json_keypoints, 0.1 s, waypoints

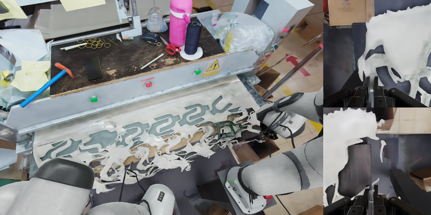R 192 -522 76, -1 -1 -100, -100 -1 1, 10. L 199 643 66, -1 -2 -100, 100 0 -1, 10. Camera 79 181 1010, 46 -15 -88, -31 -95 0
{"right": {"points": [192.5, -520.7, 196.1, 206.5, -522.0, 76.0, 176.9, -522.2, 76.2]}, "left": {"points": [200.7, 645.2, 185.9, 214.0, 643.3, 65.7, 184.4, 643.2, 66.1]}}

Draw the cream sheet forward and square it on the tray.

{"right": {"points": [193.6, -518.1, 196.2, 204.2, -517.7, 76.2, 183.3, -518.1, 76.2]}, "left": {"points": [195.9, 645.3, 189.4, 205.4, 645.0, 69.3, 184.6, 644.9, 69.5]}}
